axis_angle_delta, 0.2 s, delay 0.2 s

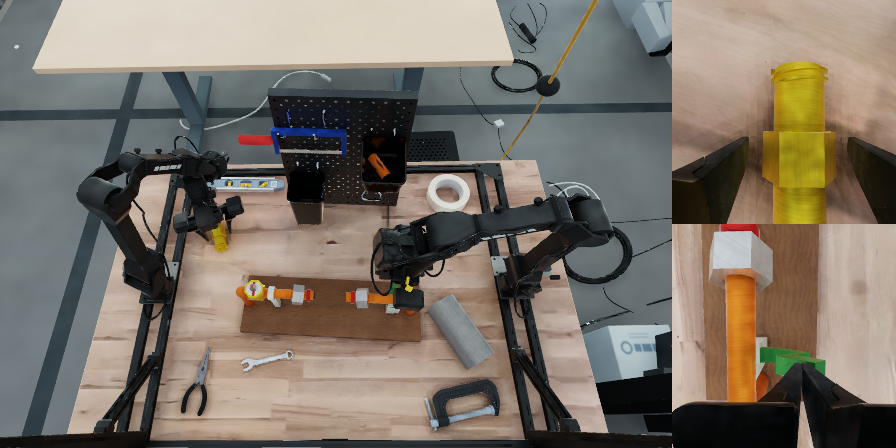R -13 -148 147, 1 25 -97, 100 -6 0, 0. L 165 330 20, -39 -14 -91, -33 95 0, 61. Camera -314 -31 1029, 45 2 -89, 0 -100 -3

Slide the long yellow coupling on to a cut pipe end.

right position: 0.0 0.0 0.0
left position: 0.0 0.0 0.0; gripper: 1.9
